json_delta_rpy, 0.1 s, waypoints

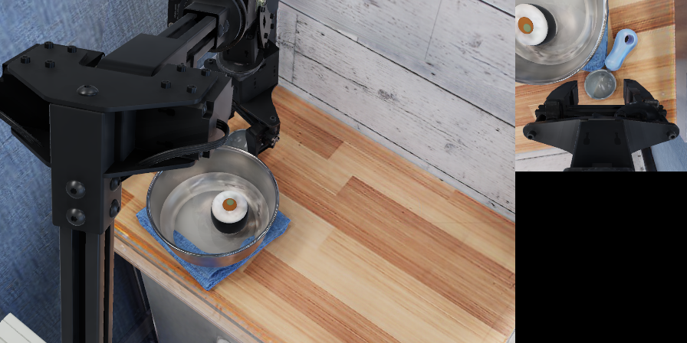R 336 164 43, -1 -1 -100, 20 98 -1, 48. Camera 5 -126 612, 44 35 -83, 63 -78 0

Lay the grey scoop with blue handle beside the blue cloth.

{"arm": {"position": {"x": 3.1, "y": -2.2, "z": -14.1}, "rotation": {"roll": 0.5, "pitch": 0.2, "yaw": -0.4}, "grip": 1.00}}
